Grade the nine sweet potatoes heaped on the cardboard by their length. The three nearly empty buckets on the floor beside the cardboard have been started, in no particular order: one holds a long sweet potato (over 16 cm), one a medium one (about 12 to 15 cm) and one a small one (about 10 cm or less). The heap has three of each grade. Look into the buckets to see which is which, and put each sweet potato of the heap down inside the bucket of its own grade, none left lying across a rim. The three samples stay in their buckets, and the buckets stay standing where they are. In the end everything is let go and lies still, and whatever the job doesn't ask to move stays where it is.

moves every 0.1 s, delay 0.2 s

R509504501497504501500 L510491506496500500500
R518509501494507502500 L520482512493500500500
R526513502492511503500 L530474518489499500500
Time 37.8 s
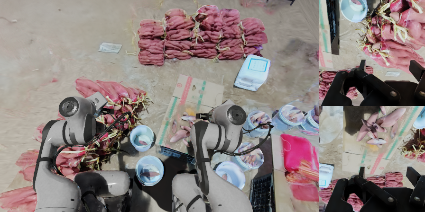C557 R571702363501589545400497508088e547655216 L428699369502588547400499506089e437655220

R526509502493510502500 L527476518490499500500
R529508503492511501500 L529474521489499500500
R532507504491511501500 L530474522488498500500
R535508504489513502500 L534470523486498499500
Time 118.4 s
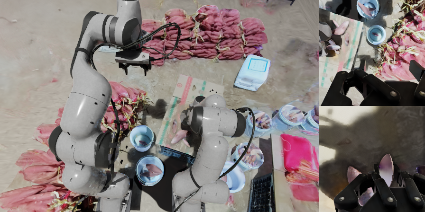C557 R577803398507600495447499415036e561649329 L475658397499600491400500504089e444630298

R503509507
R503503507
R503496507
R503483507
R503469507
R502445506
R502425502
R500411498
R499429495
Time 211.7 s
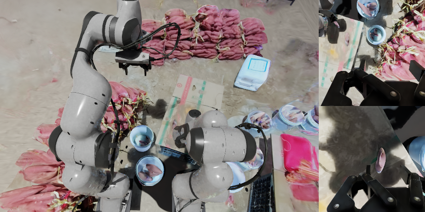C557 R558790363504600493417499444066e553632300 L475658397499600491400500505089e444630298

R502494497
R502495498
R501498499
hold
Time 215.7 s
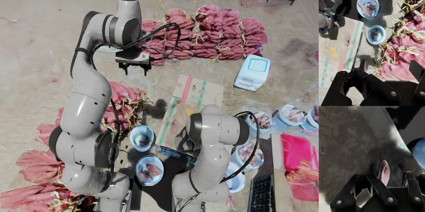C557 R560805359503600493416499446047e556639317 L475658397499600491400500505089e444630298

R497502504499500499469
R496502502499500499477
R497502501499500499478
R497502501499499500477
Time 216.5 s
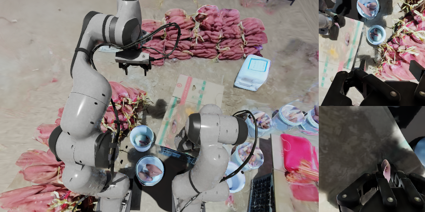C557 R560805360504600494415500447022e555639317 L475658397499600491400500505089e444630298

R499496501
R499490501
R499476501
R499462501
R502444499
R505429496
R507420493
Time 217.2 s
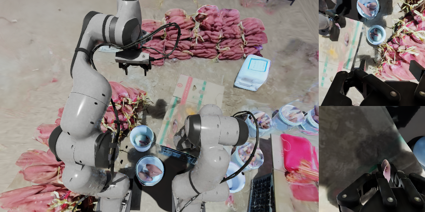C557 R558802362504600493415500447022e555637313 L475658397499600491400500505089e444630298

R507417489
R506417486
R505420483
R503442483
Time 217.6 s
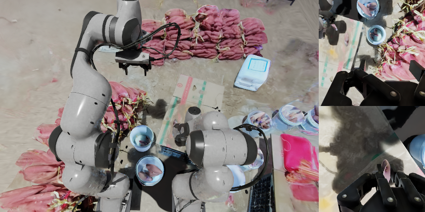C557 R558783365505600492415500447022e552630294 L475658397499600491400500505089e444630298

R501464484
R499483485
R498495485
R498499486
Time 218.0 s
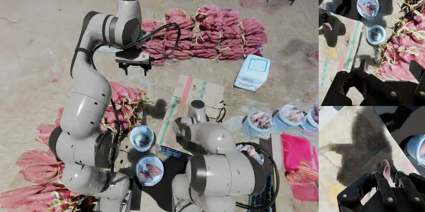C557 R560766364506600494415502447022e550628276 L475658397499600491400500505089e444630298

R499498490
R502496494
R503496497
R503496499
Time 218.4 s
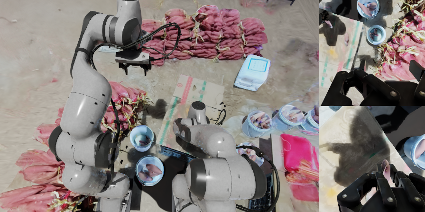C557 R559766361504600492416499446022e550628273 L475658397499600491400500505089e444630298

R501498500
R500500501
hold
R500502501
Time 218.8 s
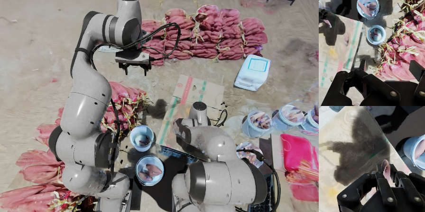C557 R559765360504600493416500446022e549628271 L475658397499600491400500505089e444630298

R500502501
R500502501
R500502501
R500502501
R500502501
R500501501
R500501502
R500500502
R500500502
R500500503
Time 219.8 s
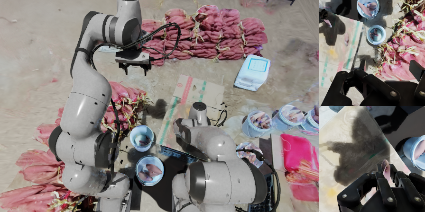C557 R559766360504600493416499446022e550628271 L475658397499600491400500505089e444630298

R500499503
R500499503
R498500505500501500490e501500505
R492501513500503500490e502499515
R481505524499506501490e503499529
R466509536498509501490e503501547
R449517548497511502490e502504566
R434526557496514502490e497509583
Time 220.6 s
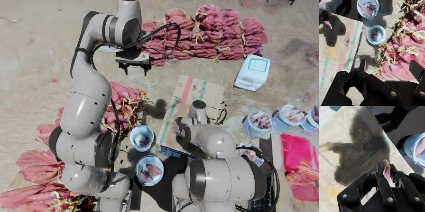C557 R558765363504600493414499449022e550628275 L475658397499600491400500505089e444630298

R421537562495516502490e490518596
R410549563494518502490e480528604
R400561559493520501490e470540607
R394573551492521500490e458551604
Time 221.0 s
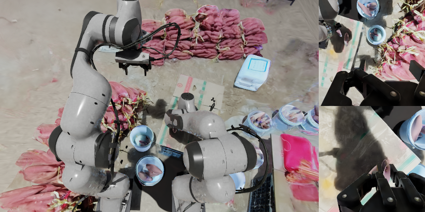C557 R537771380500599490407496463022e547632296 L475658397499600491400500505089e444630298

R425558536494515499490e465543576
R424564529494515498490e459550568
R423567521494517496490e453556559
R413574514494519495490e446564554
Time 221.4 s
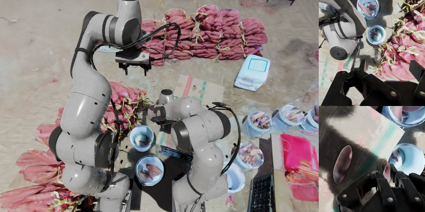C557 R511787389496599483403493477022e540641318 L475658397499600491400500505089e444630298

R408580505494518494490e440570547
R415581496495516494490e441571537
R429574493496514494490e447566527
R447560494498512495490e458555517
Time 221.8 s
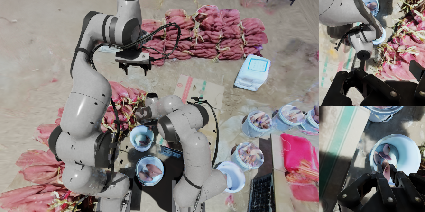C557 R487806391496597477400495495022e527656333 L475658397499600491400500505089e444630298

R466541499499509496490e470539509
R483522504500505497490e482522504
R494509507501503497490
R499501506501502498490
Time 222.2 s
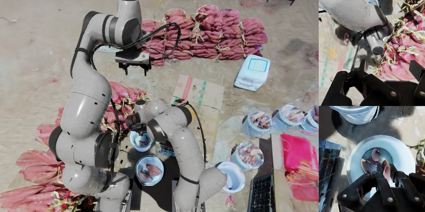C557 R470824387497596473400498506022e516672339 L475658397499600491400500505089e444630298

R500498503
hold
R500499498
R500499498
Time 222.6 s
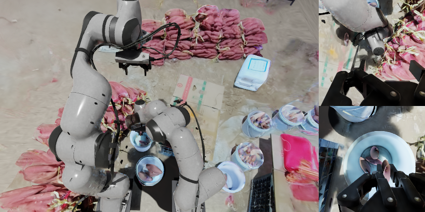C557 R470825389496596474400498508022e515674340 L475658397499600491400500505089e444630298

R500499498
R500499498
R501499498
R501499499
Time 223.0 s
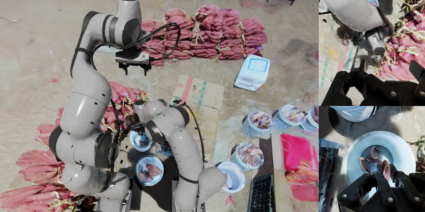C557 R469825388497597474400499508022e514674339 L475658397499600491400500505089e444630298

R502499500
hold
hold
hold
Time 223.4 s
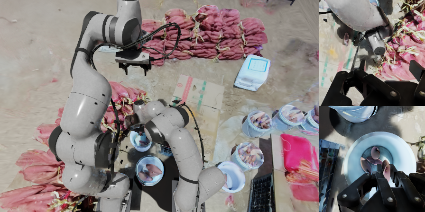C557 R470825388498596474400500508022e513675339 L476658397499600491400500505089e444630298

hold
R499514499
R499529499
R499536499501499500490
R498547501
R497554504
R495549505
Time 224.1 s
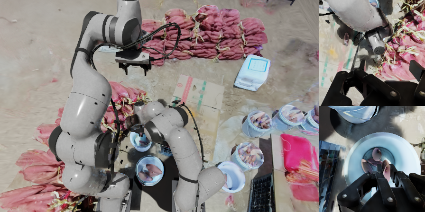C557 R471829387499596472400501508022e513677340 L476658397499600491400500505089e444630298

R495552506503499501490
R494553507503499502490
R494547508503498502490
R494550508503498502490
